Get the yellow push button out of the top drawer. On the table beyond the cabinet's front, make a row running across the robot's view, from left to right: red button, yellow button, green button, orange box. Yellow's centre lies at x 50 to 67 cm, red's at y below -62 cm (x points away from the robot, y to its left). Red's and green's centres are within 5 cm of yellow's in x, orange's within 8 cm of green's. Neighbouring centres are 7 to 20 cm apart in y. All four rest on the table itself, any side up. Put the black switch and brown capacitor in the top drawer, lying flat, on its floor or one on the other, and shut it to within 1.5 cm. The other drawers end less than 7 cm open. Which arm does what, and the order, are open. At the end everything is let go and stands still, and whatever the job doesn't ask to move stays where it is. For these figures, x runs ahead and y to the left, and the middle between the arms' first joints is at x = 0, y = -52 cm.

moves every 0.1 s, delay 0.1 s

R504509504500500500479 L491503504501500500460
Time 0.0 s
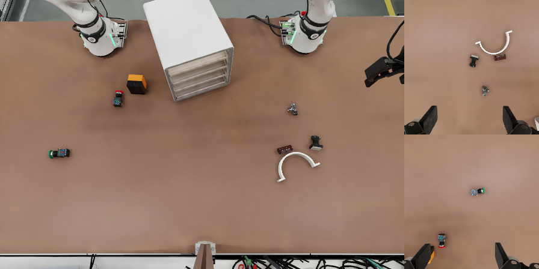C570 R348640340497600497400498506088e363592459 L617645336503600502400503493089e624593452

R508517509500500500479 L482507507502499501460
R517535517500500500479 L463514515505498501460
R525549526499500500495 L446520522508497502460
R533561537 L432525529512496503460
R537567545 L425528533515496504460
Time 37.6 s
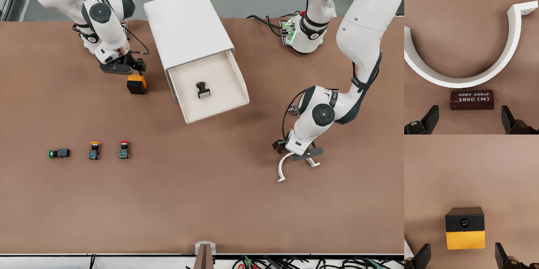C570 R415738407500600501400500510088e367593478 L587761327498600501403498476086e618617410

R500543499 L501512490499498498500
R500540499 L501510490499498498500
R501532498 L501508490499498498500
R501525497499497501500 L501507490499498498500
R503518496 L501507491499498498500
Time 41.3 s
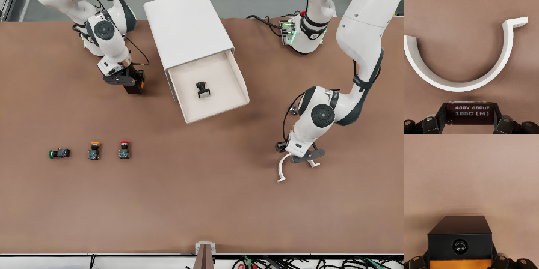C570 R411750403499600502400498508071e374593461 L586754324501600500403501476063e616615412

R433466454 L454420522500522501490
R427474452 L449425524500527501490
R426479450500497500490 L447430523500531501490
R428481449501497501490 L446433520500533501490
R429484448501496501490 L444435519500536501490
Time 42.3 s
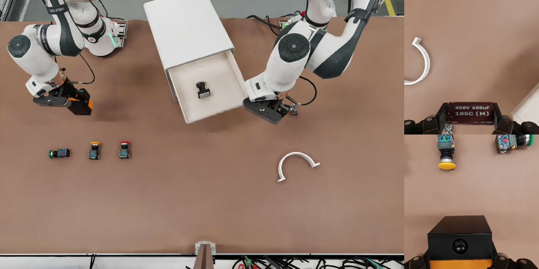C570 R361732366501600497400501505071e364592460 L549702343502600500418502558063e613599437

R427512443504496501490 L432473544501539502490
R427514443504496501490 L431480550501537502490
R428517443504496501490 L435490550501531502490
R429518443504497500490 L441497548501526502490
R430519442503497499490 L455509536501518502490
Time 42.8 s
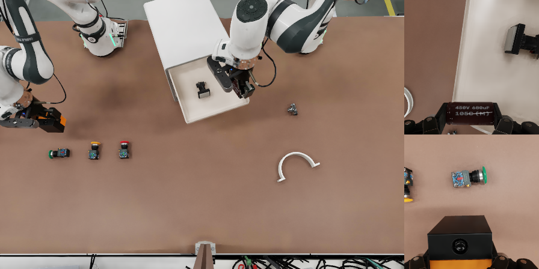C570 R333734346499600498400499501071e358597439 L525694363502600500456501590063e609597442

R431519441503498498490 L467519524500511502490
R437520445502498498490 L479526510500506502490
R443521448502498498490 L484530499499503502490
R457527459502498498490 L487528493
R470531469501498497490 L487525491
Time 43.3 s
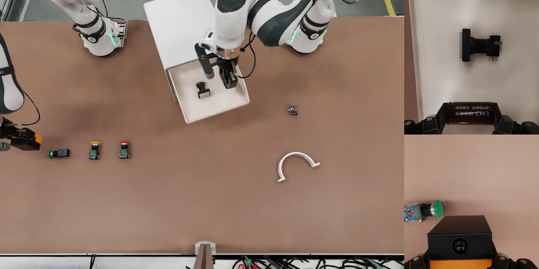C570 R308740328498600499400497500071e351608420 L517700374502600501468500595063e607598443

R484533479501499497490 L487519491499500503490
R493531487501499497490 L487515491498499503490
R498525491 L488511490498499503490
R500520492 L489509490498499502490
R500515492 L489508490498499502490
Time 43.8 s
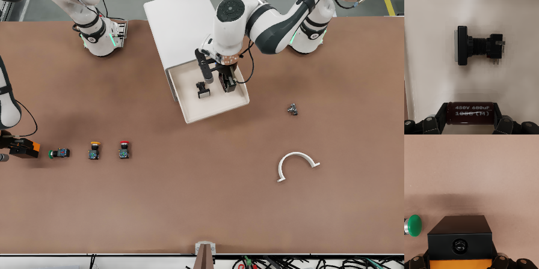C570 R302751323498600502400498499071e347617410 L517705374502600502469499595063e606599441

R500512492 L489508489498499502490
R500510493 L489508490497499502490
R499509493 L488508490497499502490
R499508493 L488507490498499502490
R499507493 L488507490498498502490
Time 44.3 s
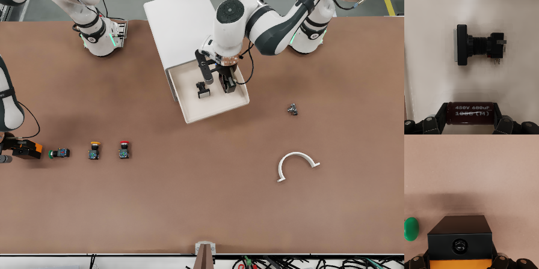C570 R303754323498600502400498499071e346619409 L517707374502600502469499595063e606599440

R499507493 L488507490498498503517
R499507493 L488507490498498503517
R500507493 L488506490498498502517
R500507493 L489505490498498502514
R500507493498499498518 L489505490498498502500
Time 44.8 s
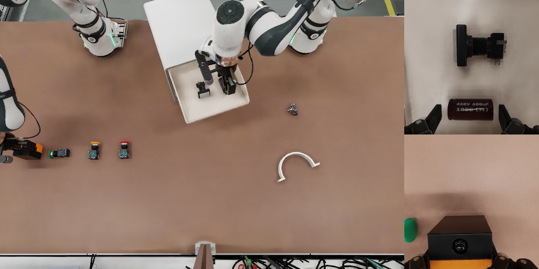C570 R303755323498600502400498499070e346619408 L516707374502600502470499595080e606599440

R499506493498499498518 L490505492498498502500
R499505494498499498518 L492504494
R499505494498499498514 L494501497
R499505494 L496499498
R499505495 L497497498
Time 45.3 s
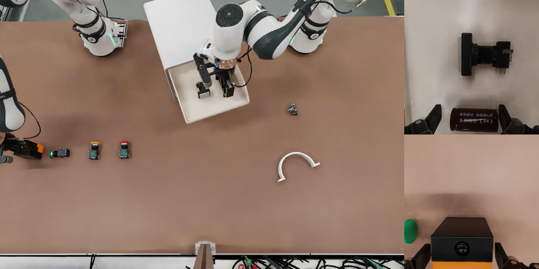C570 R303755322499600501400499499088e346620408 L514709372500600500468500595080e605600439

R499504497 L499497499
R500503498
hold
L502500501
L502500501
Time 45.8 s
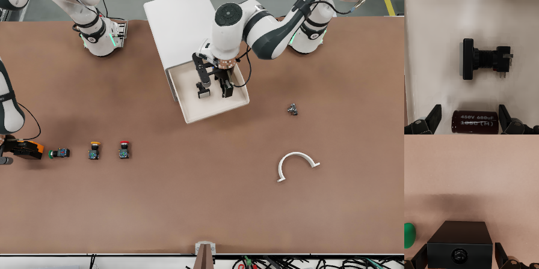C570 R302757321500600500400500498088e345621407 L513708371499600499468501595080e605600438

L502500501
L502500501
L502500501
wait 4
R500489501 L500489500
R500480501 L500478500
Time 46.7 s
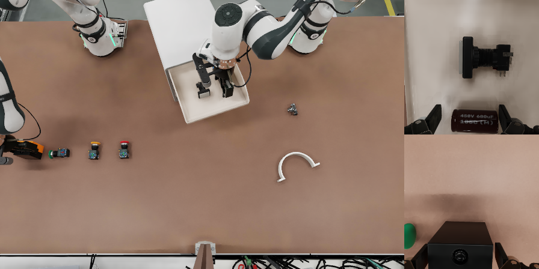C570 R302757321500600500400500498088e345621408 L514708372500600500468500595080e605600438

R500461501 L501463497500500500470
R501444503 L502451494500500500470
R502434507 L505457486501491500470
R501430509 L507468479502482500486
R500439511503500501500 L509484470504471500500
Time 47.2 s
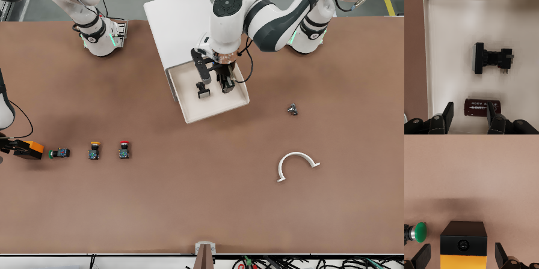C570 R302743318501600498400501498088e346616412 L514697368502600499463502593050e605600439

R499450512503500502500 L509496463506464499500
R498463512504500502500 L506504461507460500500
R498472511504500503500 L502508460507459500500
R497479511504500503500 L500508461507458500500
R496482510504500504500 L499506463507458499500
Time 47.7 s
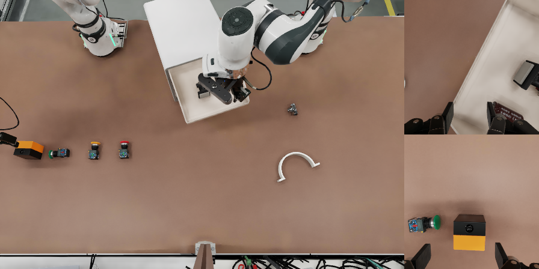C570 R303727318503600497400503498088e348609419 L521694354505600504424501565050e604604431

R496484511505500504500 L498504464507458499500
R495485511505500504500 L497504464507458500500
R495487510505501504500 L494508467507462501500
R495490510504501504500 L492513470506465501500
R495492511504501504500 L488522478509467503500
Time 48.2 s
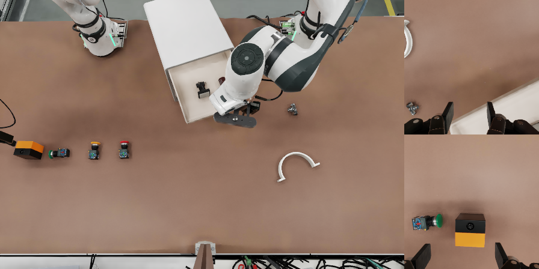C570 R303723318503600497400503498088e348609420 L526698339505599512401503517050e601612420

R496494511504501504500 L484529485512468504500
R496494511504501504500 L480535496514469505500
R496494511504501504500 L478537502515469505500
R497494509504501503500 L476529515513478505500
R499496507503500502500 L475519523510487506500
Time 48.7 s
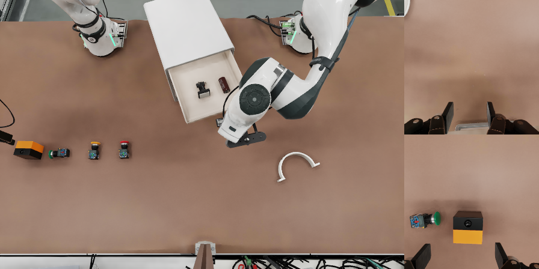C570 R302722320501600499400501498088e349608420 L523711336497597526403503476050e598621411

R500498504 L477506524507493506500
L480498524505496506500
L483495525504497505500
L486494526504498505500
L485494536506498506500
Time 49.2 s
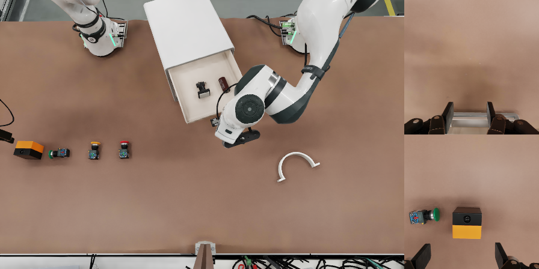C570 R302721321500600501400500498088e349608421 L517715343493594534405503470050e597624410

L483493546508498506500
L480493559510498507500
L477493570511498507500
L476492577509498506500
L476492580506498505500
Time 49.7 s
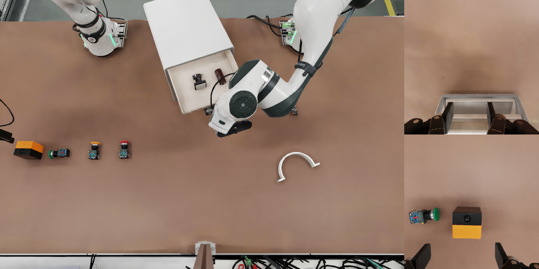C570 R302721321500600501400500498088e349608421 L511716359489589544405503470050e597621413

L478491579503498504500
L480490577501497503500
L484490566500497503500
L488491556499497503500
L492491544499497503500
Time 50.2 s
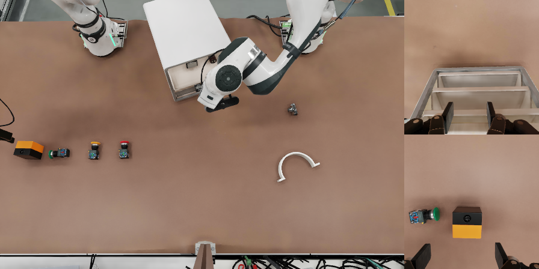C570 R302721321500600501400500498088e349608421 L502715383487587548404503471050e597613421

L495492536499497503500
L496493530500497502500
L496493526500497502500
L496494523500497503500
L496494521500497503500
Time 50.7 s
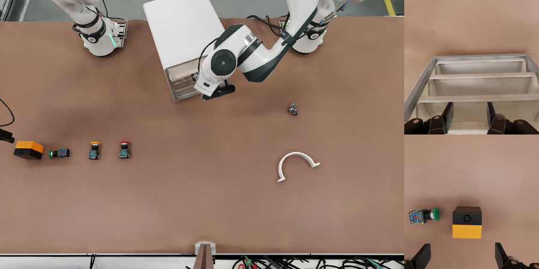C570 R302721321500600501400500498088e349608421 L499714393488587548404503471050e597609426

L497494517500497503500
L498494514500497503500
L499494511500497503500
L499494510500497503500
L499494510500497503500
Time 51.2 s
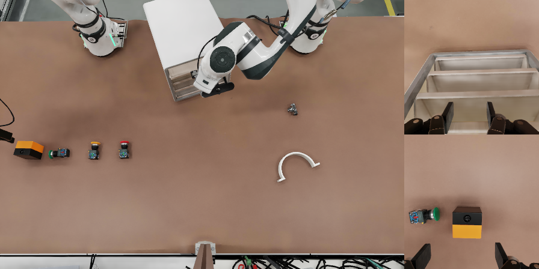C570 R302721321500600501400500498088e349608421 L499714395487587548404502471050e598609427

L499494510500497503500
L501495509
L502496507
L503498504
L502499501
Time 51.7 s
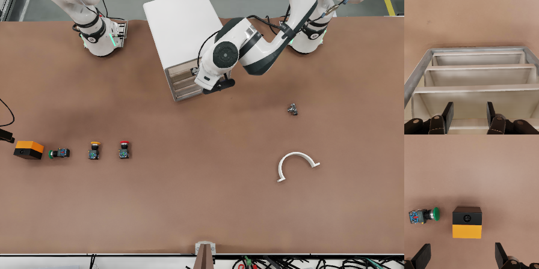C570 R302722321500600501400500498088e349608421 L498713398484587547405500468050e599607429

hold
L500502498
L500503498
L499503498
L499502498
L499502498
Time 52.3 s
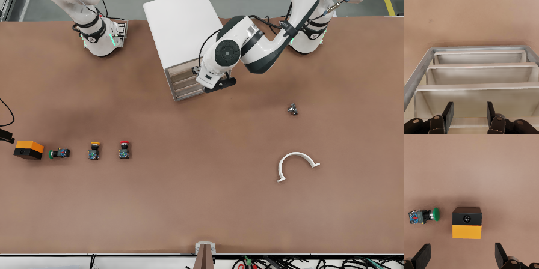C570 R302722321500600501400500498088e349608421 L499712398484587547405500468050e600606430

L499502498
L499502498
L498502498
L498502499
L500495491501500500539
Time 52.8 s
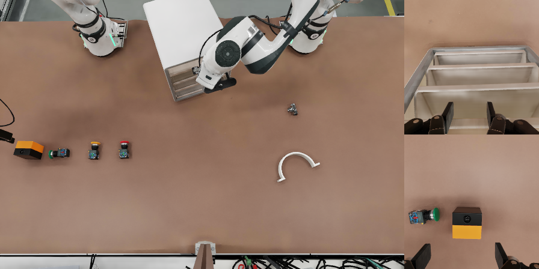C570 R302722321500600501400500498088e349608421 L499713398484587547405500468050e600606430

L503489484502500500539
L507478471506500502539
L511470463509501503526
L511470460511500503513
L508473462511500503500
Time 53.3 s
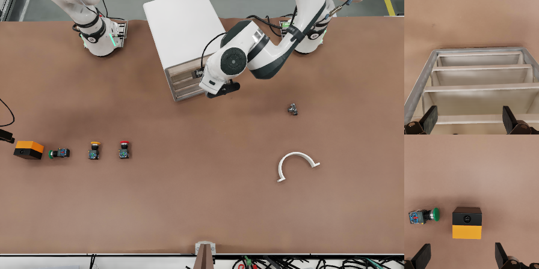C570 R302722321500600501400500498088e349608421 L502707391482584551405499468089e601607427

L504479471509500502500
L500483478508501502500
L499486485506501501500
L499487488504501501500
L499489490503501500500
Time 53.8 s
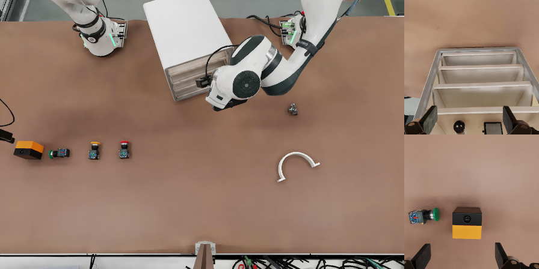C570 R302722321500600501400500498088e349608421 L505700381479578559405499467089e602612420

L500490491
L500492494
L500495496
L501496498
L501497499
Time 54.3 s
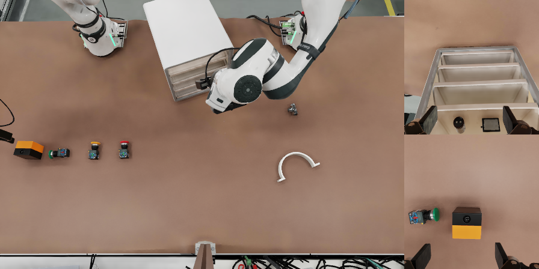C570 R302722321500600501400500498088e349608421 L505698378479577560405499468089e602614418

L500498499
hold
hold
hold
hold
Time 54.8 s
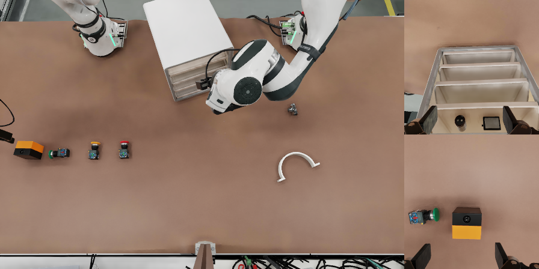C570 R302722321500600501400500498088e349608420 L505698378479577561405499469089e601614417

hold
hold
hold
hold
hold
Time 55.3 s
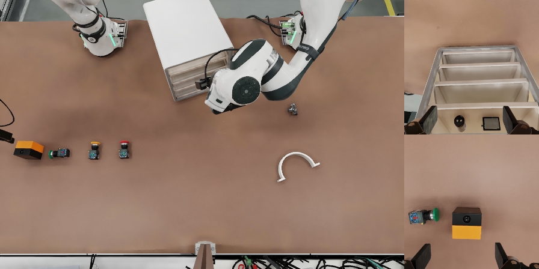C570 R302722321500600501400500498088e349608420 L505698378480577561405500469089e601614417

hold
hold
hold
hold
hold
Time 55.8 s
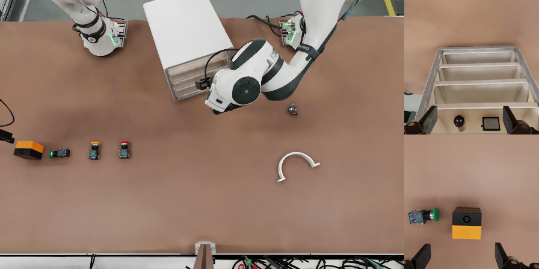C570 R302722321500600501400500498088e349608420 L505698378480577561405500468089e601614417

hold
hold
hold
hold
hold
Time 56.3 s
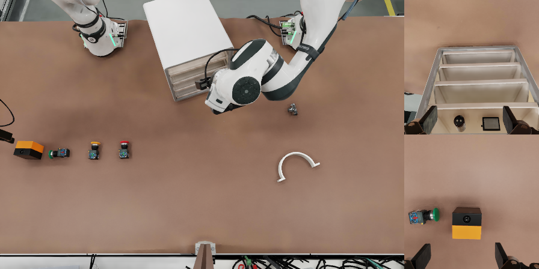C570 R302722321500600501400500498088e349608420 L505698378480577561405500468089e601614417

hold
hold
hold
hold
hold
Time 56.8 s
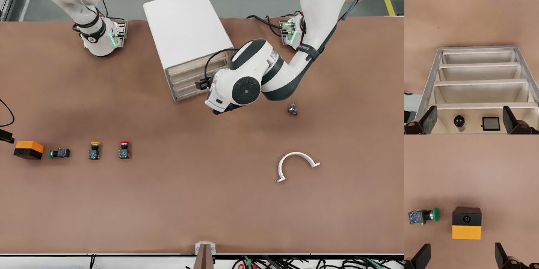C570 R302722321500600501400500498088e349608420 L505698378480577561405500468089e601614417

done
